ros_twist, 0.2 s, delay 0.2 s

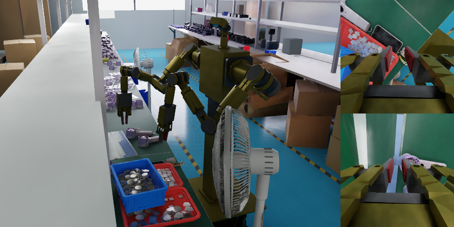R 555 -278 114, 4 1 -100, -99 -13 -4, 17. L 437 162 160, 11 -12 -99, -87 -50 -3, 27. Camera 949 1676 891, -32 -88 -34, -94 34 0

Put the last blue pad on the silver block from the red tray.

right_twist: {linear: {x: -0.082, y: 0.152, z: 0.111}, angular: {x: 0.01, y: -0.11, z: 0.28}}
right_gripper: {position: 0.016}
left_twist: {linear: {x: 0.000, y: 0.000, z: 0.000}, angular: {x: 0.00, y: 0.00, z: 0.00}}
left_gripper: {position: 0.027}
